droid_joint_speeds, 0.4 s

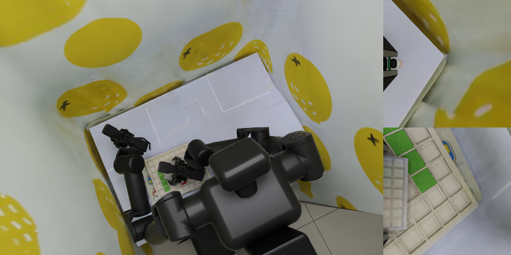R joints -23 -2 72 -104 -76 66 -65, 180 195 56, 27 39 -88, 82 -58 0, 89. L joints 3 28 -1 -115 72 36 72, 440 372 104, 53 45 -72, 64 -77 0, 16. Camera 67 142 1410, 19 -9 -98, -42 -91 0

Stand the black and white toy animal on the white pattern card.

[-0.12, 0.00, 0.11, 0.08, -0.06, -0.14, 0.04, 0.03, 0.00, -0.01, 0.01, 0.00, -0.01, 0.01, 0.00, 0.91]
